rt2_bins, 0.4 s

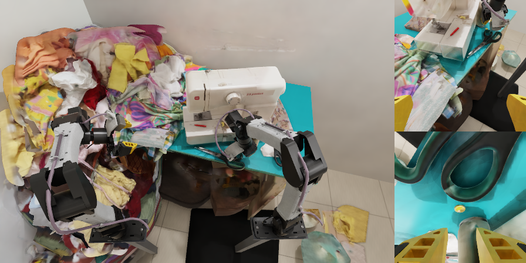R 325 -221 48, 15 -29 -95, 87 50 -1, 26. L 297 258 218, 32 -84 -45, -93 -36 1, 92. Camera -140 27 888, 56 -2 -83, -2 -100 2

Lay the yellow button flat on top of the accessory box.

0 128 128 128 128 127 129 185 128 128 128 128 128 128 1
